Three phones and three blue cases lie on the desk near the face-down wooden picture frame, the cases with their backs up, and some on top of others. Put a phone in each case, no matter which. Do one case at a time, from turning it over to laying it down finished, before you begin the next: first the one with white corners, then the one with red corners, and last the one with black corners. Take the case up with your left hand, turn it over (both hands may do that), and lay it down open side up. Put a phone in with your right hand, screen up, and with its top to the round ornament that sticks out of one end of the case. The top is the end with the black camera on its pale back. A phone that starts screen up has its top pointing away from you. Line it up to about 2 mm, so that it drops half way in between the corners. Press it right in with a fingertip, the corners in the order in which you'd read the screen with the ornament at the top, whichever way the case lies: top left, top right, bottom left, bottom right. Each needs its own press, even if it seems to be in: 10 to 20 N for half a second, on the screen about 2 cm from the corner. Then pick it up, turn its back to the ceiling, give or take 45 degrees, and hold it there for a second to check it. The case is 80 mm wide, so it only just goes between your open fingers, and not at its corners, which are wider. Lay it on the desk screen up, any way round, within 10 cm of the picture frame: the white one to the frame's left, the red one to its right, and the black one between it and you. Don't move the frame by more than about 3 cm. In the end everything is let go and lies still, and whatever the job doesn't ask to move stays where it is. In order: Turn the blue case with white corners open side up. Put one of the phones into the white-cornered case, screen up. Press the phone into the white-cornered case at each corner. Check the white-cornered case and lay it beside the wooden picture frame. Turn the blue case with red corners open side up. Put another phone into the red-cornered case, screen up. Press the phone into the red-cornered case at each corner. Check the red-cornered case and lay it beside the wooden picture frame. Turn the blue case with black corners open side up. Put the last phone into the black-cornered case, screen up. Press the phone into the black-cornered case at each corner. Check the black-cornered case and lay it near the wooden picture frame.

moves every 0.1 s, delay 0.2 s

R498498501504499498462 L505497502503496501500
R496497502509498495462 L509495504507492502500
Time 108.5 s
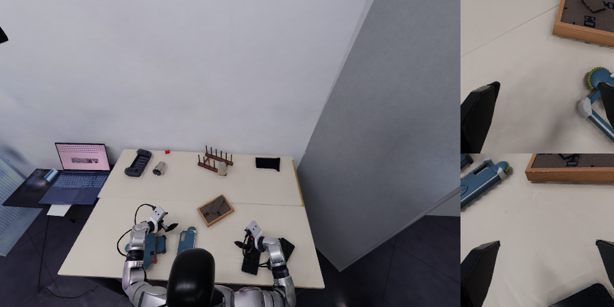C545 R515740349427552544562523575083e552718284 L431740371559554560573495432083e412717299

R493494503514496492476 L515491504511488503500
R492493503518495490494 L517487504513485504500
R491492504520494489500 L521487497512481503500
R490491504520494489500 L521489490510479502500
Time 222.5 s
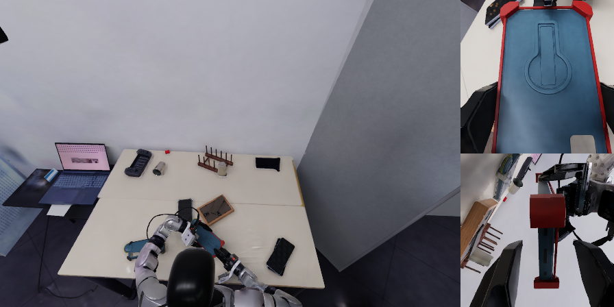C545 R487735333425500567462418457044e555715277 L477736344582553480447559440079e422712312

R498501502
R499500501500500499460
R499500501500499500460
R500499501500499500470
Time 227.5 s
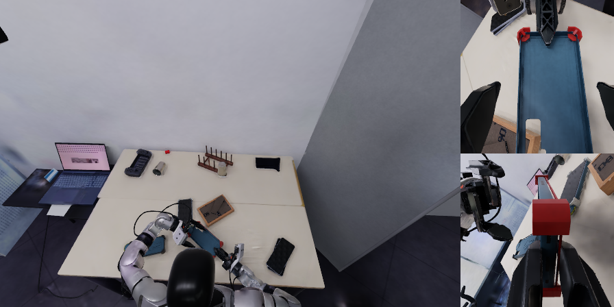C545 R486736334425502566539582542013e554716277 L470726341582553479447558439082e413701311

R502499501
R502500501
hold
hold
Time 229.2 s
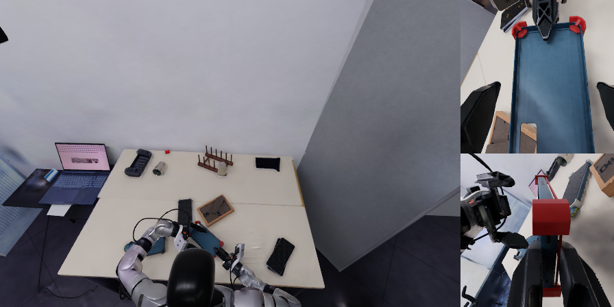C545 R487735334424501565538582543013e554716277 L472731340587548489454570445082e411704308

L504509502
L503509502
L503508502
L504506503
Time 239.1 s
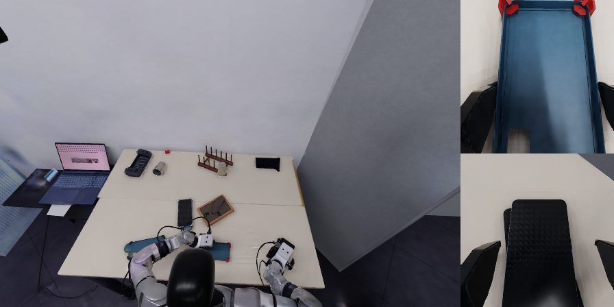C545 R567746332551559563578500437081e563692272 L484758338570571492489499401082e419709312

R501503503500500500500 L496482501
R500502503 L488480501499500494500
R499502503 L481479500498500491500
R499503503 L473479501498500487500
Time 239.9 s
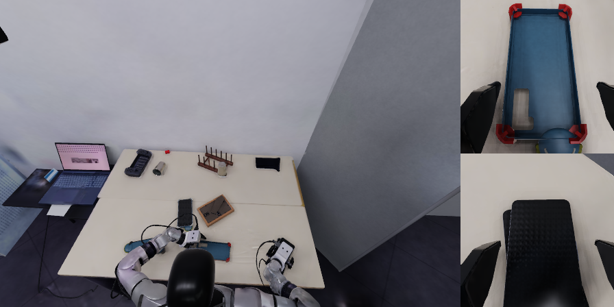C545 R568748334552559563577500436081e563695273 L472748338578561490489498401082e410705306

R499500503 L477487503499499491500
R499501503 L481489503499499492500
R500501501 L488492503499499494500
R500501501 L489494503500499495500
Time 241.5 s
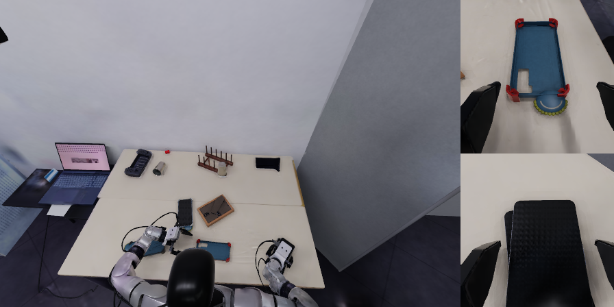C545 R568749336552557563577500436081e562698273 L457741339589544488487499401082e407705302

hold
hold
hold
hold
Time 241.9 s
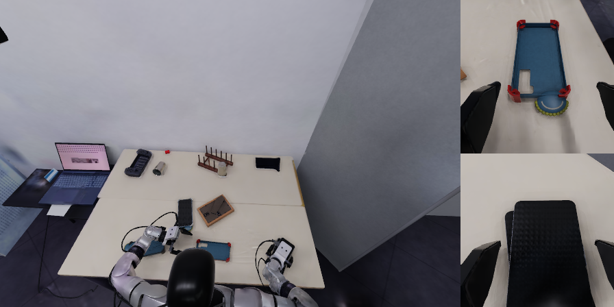C545 R568749336552557563577500436081e562698273 L457741340590543489488499401082e407705302

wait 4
R500503499497500502500
R500506499495500504500
R501509498494501505500
R501509499495501505500
R501507500497500503500
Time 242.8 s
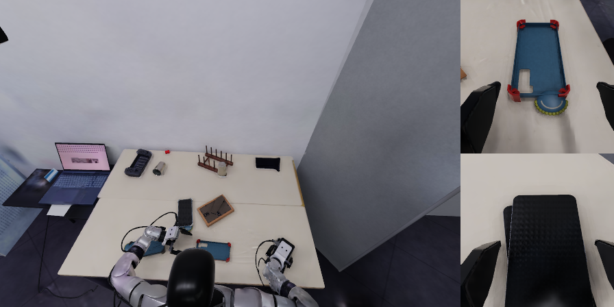C545 R567751335550561561577500436081e563697273 L457741340590543489489499401082e407705301

R501506500498500502500
R501507500498500502500
R500508499498501502500
R500509499498501502500e498508497
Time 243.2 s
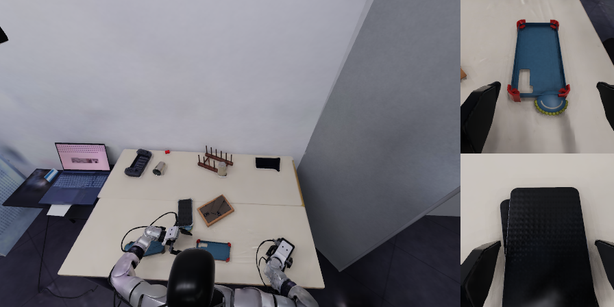C545 R568753335548565559577500437081e562698274 L457741340590543489489499401082e407705301

R500509499
R502504500
R502500501
hold
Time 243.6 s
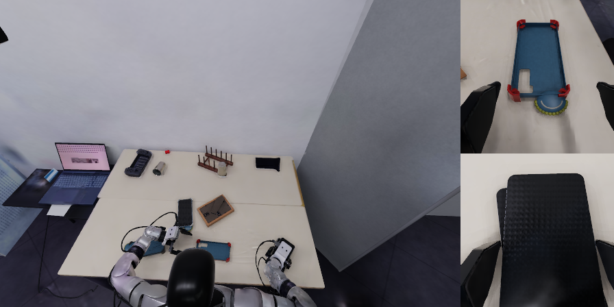C545 R567756335547567557577501436081e562700274 L457741340590543489489499401082e407705301

hold
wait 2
R501499500500500501478
R501499500500500501478
R501500499499500500485
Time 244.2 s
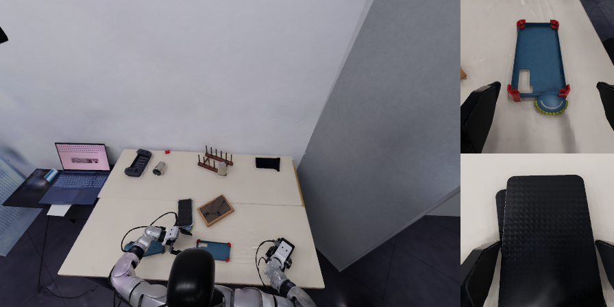C545 R567756335547567558577501436078e562700274 L457741340590543489489499401082e407705301

R501500500499500500485
R500500500499500500485
hold
hold
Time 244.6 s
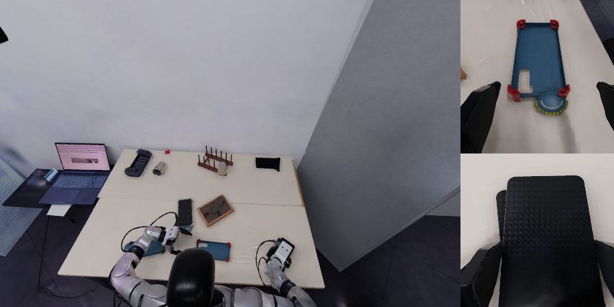C545 R568756335547567558577501436075e562700273 L457741340590543489489499401082e407705301

hold
hold
R500494500
R500487500
R496481501502498501490
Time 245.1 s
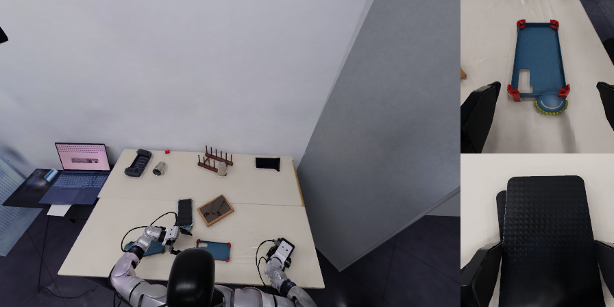C545 R568756335547567557577501436075e562699274 L457741340590543489489499401082e407705301

R493477503504496501490
R484480504506490502490
R477482506507485503490
R471486507509481504490e500493490
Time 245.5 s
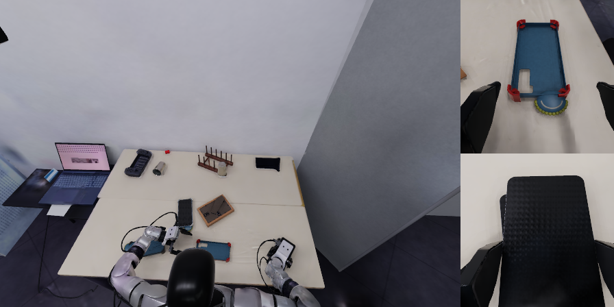C545 R567751334545568558579500439075e563694273 L457741340590543489489499401082e407705301

R468486509511479503490e500496489
R466486510512477503490
R466485510511476503490
R467486507510477503490
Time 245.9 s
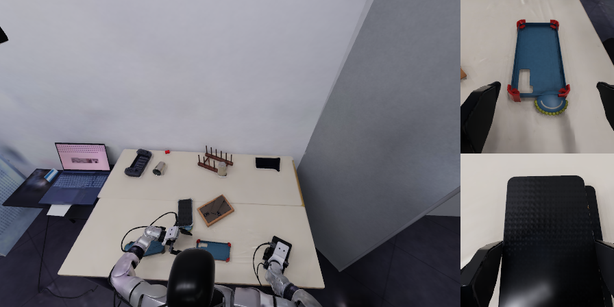C545 R557748334528565571590508458075e563690270 L457741340590543489489499401082e407705301

R466488506510477503490
R465489505509477503490
R465492504508476502490
R466494502506476501490
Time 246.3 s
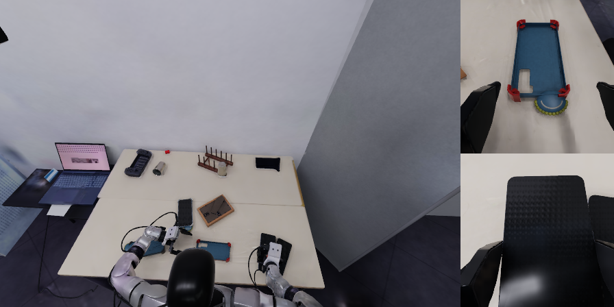C545 R546745337504558581598514485075e563688269 L457741340590543489489499401082e407705301

R466495502506476501490
R466496500505476501490
R467496500505477501490
R467497500505477500490
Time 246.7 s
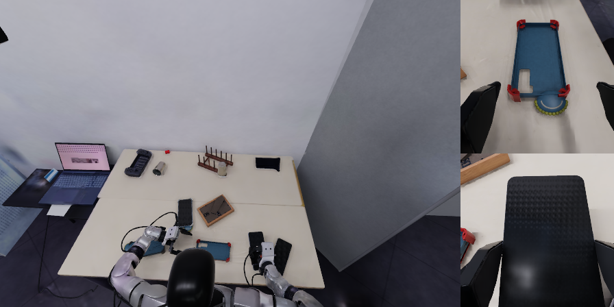C545 R534743338479552583598516515075e563689270 L457741340590543489489499401082e407705301

R466498500504477500490
R466499499503476499490
R466501498502476498490
R466502497502476498490
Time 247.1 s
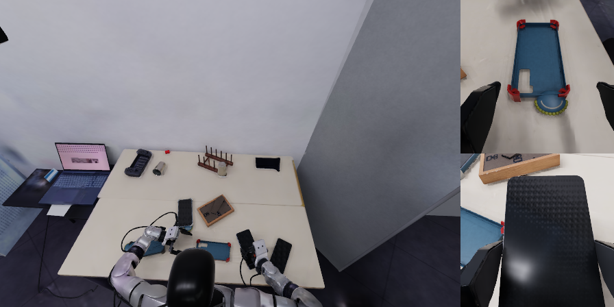C545 R523742339456548576589515543075e563692272 L457741340590543489489499401082e407705301

R466503497501477497490
R467503497501477497490
R467503497501477496490
R467504497500477495490
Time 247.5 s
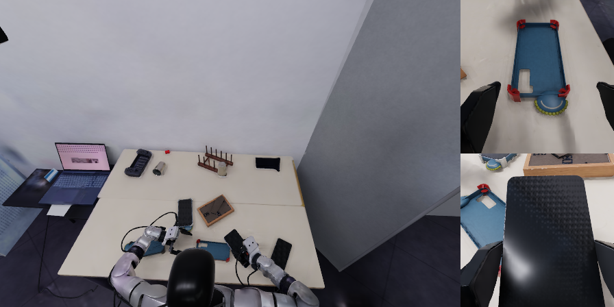C545 R511742339437548561573510567075e563696277 L457741340590543489489499401082e407705301

R466505497499477494490
R466506497499477493490
R467507497499478492490
R468508497499479491490
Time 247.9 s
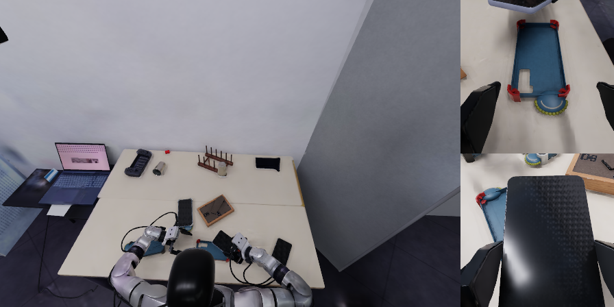C545 R499742339425551542552506585075e560701286 L457741340590543489489499401082e407705301

R471507497498481492490
R479506497499486494490
R483506498499489495490
R484504499500490496490
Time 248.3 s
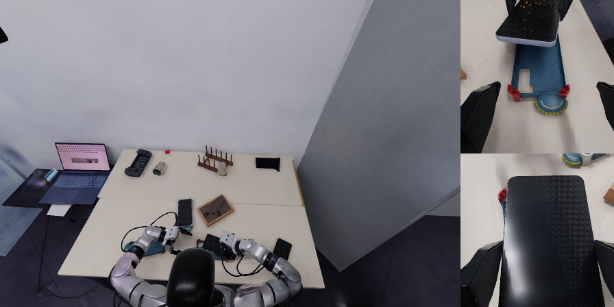C545 R488744339423560522530503595075e555705297 L457741340590543489489499401082e407705301

R483502501501490498490
R486502501501492498490
R489500501501494499490
R491500501501495500490
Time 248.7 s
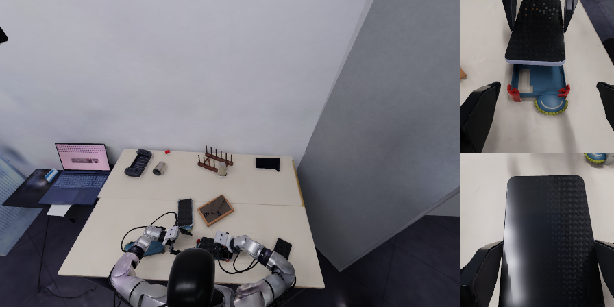C545 R484747338424564512519503598075e552706303 L457741340590543489489499401082e407705301

R491501501501496501490
R490501502502496501490
R490500502503496501490
R491498502503496501490
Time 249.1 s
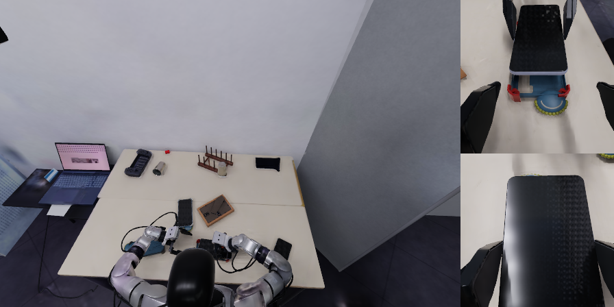C545 R482750338426566508515504599075e550707305 L457741340590543489489499401082e407705301

R492495502502497502490
R493493502502498503490
R493493502502498503490
R492493501502498503490
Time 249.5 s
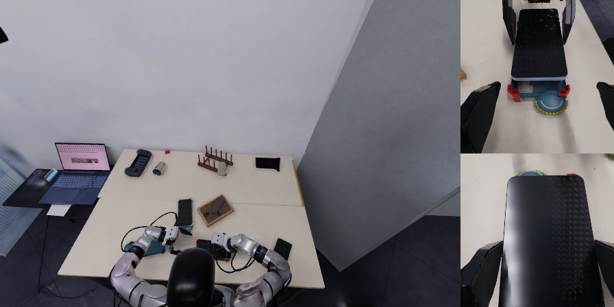C545 R482751338426567507513504599075e549708305 L457741340590543489489499401082e407705301

R493493501502499502490
R495494501
R496495501
R498497502
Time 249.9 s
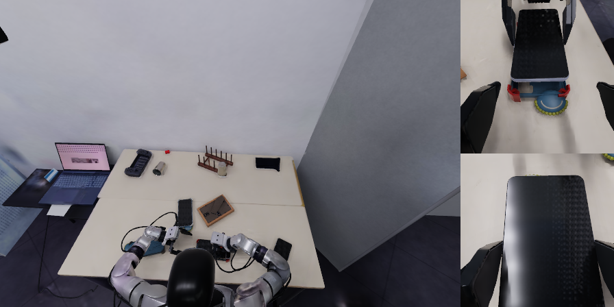C545 R481750338425566507512503599075e548708306 L457741340590543489489499401082e407705301

R499498501
hold
hold
hold
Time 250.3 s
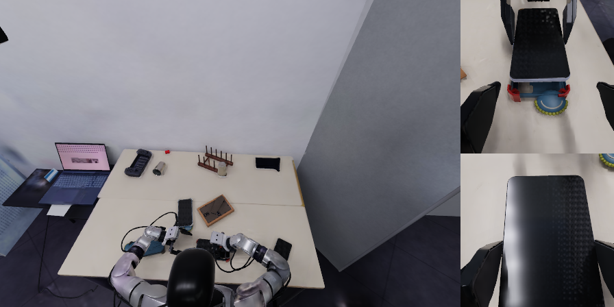C545 R480749338425566507511502599075e548708306 L457741340590543489489499401082e407705301

hold
R498503500
R496505500501500500490
R497505501
R500507501
R501509500
R501507499
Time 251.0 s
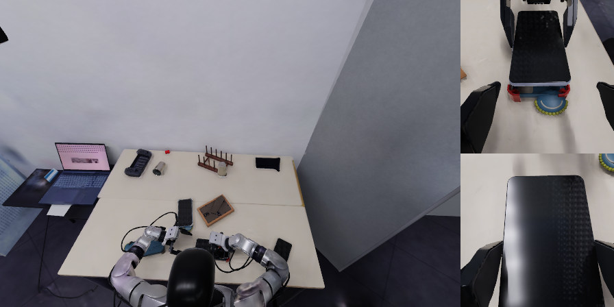C545 R479750339425565508511501599075e547708306 L457741340590543489489499401082e407705301

R502506499
R501504499
R502504499
R501504498
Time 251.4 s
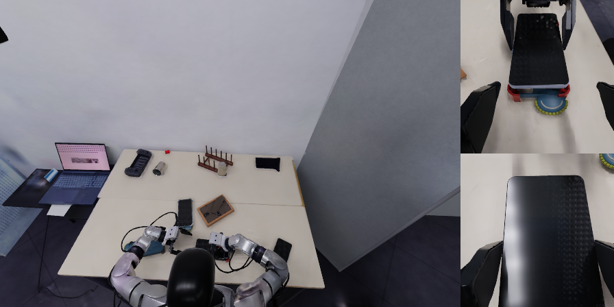C545 R479751339425565508511501599075e547709306 L457741340590543489489499401082e407705301

R501503498
R501502499
hold
hold
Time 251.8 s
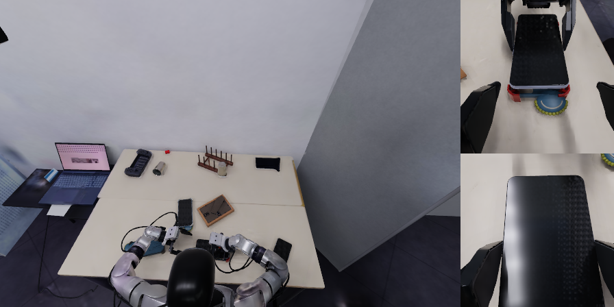C545 R479751339425565508511501599075e547709306 L457741340590543489489499401082e407705301

R501502500
R501503500
R501503500
R500504500
R499504500
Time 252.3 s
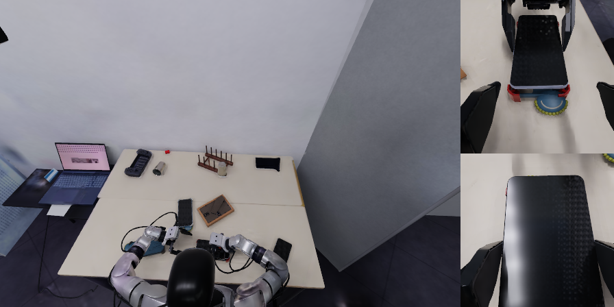C545 R479752339425566508512501599075e547709306 L457741340590543489489499401082e407705301

R499503500
R500503500
R500503499
R500502499
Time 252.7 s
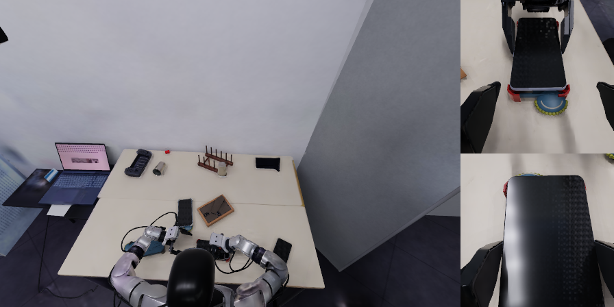C545 R479753339425566508512501599075e547710306 L457741340590543489489499401082e407705301

hold
hold
hold
R499501500500500499514
R499501500500500499508
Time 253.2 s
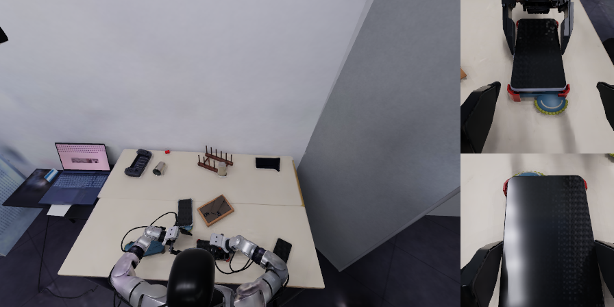C545 R479754339425566508512501599075e547710306 L457741340590543489489499401082e407705301

R500501500500500499506
hold
hold
hold
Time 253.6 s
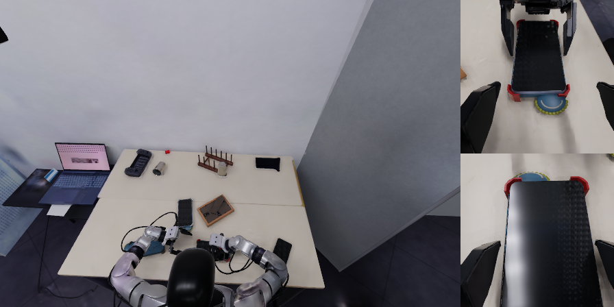C545 R479754339425566508511501599082e547710306 L457741340590543489489499401082e407705301

R500496500
R500492500
R498484500500500499500
R497477500499500498500
